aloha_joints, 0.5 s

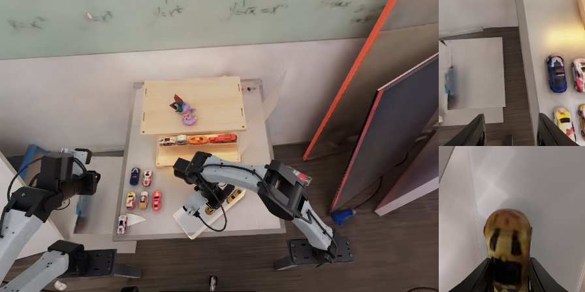R joints 61 131 104 -76 -6 -68, 170 -46 35, -20 -15 -97, 76 60 -25, 28. L joints -14 52 43 -46 -5 -7, 242 344 163, 58 -6 -82, -10 -99 0, 40. Camera -93 -42 956, 47 -3 -88, -5 -100 1
[-0.247, 0.902, 0.747, -0.805, -0.083, -0.121, 0.41, 1.067, 2.288, 1.809, -1.320, -0.109, -1.181, 0.29]

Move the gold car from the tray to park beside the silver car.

[-0.247, 0.902, 0.747, -0.805, -0.083, -0.121, 0.42, 1.076, 2.268, 1.812, -1.341, -0.115, -1.168, 0.22]
